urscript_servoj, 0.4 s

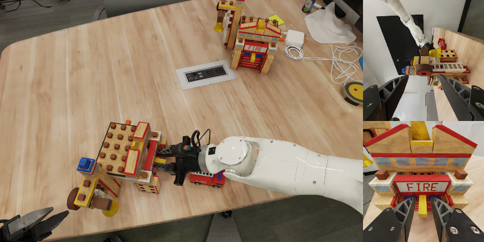R joints -26 -34 -11 -98 59 -2 14, 430 -40 79, 35 80 -49, 92 -40 0, 28. L joints 12 -10 43 -89 56 -29 71, 330 223 175, 35 -94 2, 3 -1 -100, 67. Camera 171 -46 744, 50 -12 -86, -24 -97 0
servoj([-0.4472, -0.5999, -0.1934, -1.7019, 1.0313, -0.0426, 0.2428]) # right
rq_move(174) # right
servoj([0.2030, -0.1793, 0.7431, -1.5485, 0.9737, -0.4997, 1.2453]) # left
rq_move(64) # left

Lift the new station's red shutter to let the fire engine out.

servoj([-0.4403, -0.5537, -0.1956, -1.7329, 1.0282, -0.0397, 0.2583]) # right
rq_move(173) # right
rq_move(63) # left
